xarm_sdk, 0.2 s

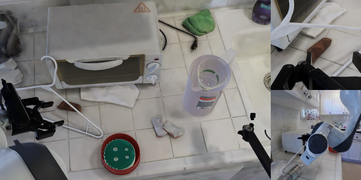R 598 133 59, 35 -77 -54, -91 -42 0, 75. Camera 129 -67 1076, 46 -6 -89, -12 -99 0
arm.set_servo_cartesian([598.2, 132.5, 58.9, -179.8, -57.4, -65.6])
arm.set_gripper_position(730)

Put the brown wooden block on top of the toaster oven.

arm.set_servo_cartesian([608.7, 133.1, 46.8, -180.6, -56.9, -65.5])
arm.set_gripper_position(725)
